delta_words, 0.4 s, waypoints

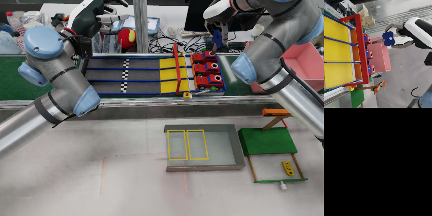R 256 440 617, 23 97 -11, -33 18 93, 65, tips -19 101 199, -15 179 200, -17 126 121, -38 126 106, -58 118 91. L -112 357 622, 98 -15 12, -12 0 99, 52, tips 6 102 197, 3 168 198, 8 123 121, 30 123 107, 51 116 93. Camera 823, 4 85 52, 100 -5 0

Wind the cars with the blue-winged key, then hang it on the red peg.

R away 17 ccw 46 tipright 3 close 47t500499500m500500500r500500500 L tipaway 0 open 6t500500500i500500500r500500500
